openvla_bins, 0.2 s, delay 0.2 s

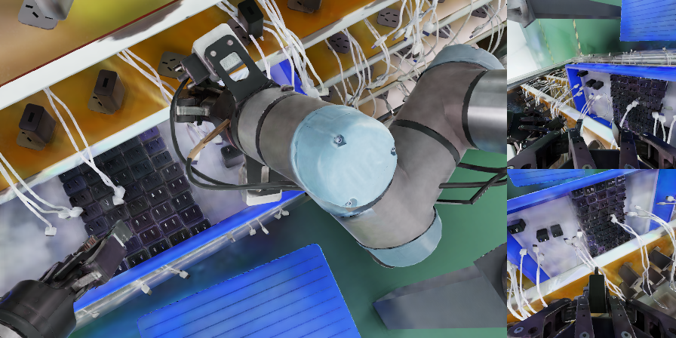R -62 -94 725, -46 -29 84, -89 12 -44, 25. L -174 83 692, 35 -50 79, -75 36 56, 49. Camera 753, 0 -27 -96

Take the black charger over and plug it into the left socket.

119 116 136 157 136 117 30 129 128 128 128 128 128 141
